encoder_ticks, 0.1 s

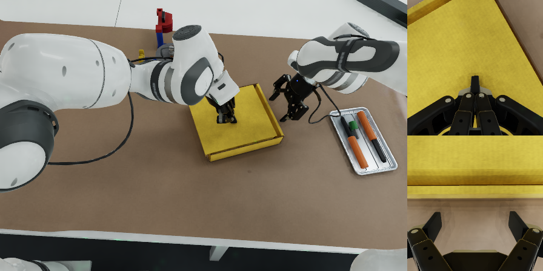R joints -25 24 34 -117 16 133 -112, 557 -246 22, -14 40 -91, 95 32 0, 87. L joints -28 26 -18 -106 -21 142 76, 481 -92 66, -9 -41 -91, -98 19 1, 0. Camera -9 7 837, 49 -1 -87, 4 -100 4
1768,2326,2433,717,2226,3567,774,87,1729,2341,1840,842,1803,3662,2913,0

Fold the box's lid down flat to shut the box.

1768,2326,2433,717,2226,3567,774,88,1727,2349,1841,847,1804,3667,2913,0
